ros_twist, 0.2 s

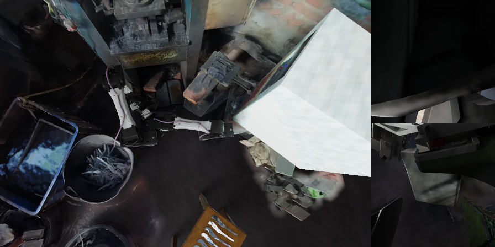R 229 237 176, 79 57 -22, 59 -80 4, 87. L 312 183 197, -6 -43 -90, 85 45 -27, 39. Camera -92 -2 1323, 18 -6 -98, -10 -99 4

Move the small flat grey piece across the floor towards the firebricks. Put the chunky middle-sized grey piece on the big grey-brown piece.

right_twist: {linear: {x: -0.009, y: 0.003, z: -0.004}, angular: {x: -0.01, y: 0.01, z: 0.01}}
right_gripper: {position: 0.087}
left_twist: {linear: {x: 0.000, y: 0.003, z: 0.000}, angular: {x: 0.00, y: 0.00, z: 0.00}}
left_gripper: {position: 0.039}
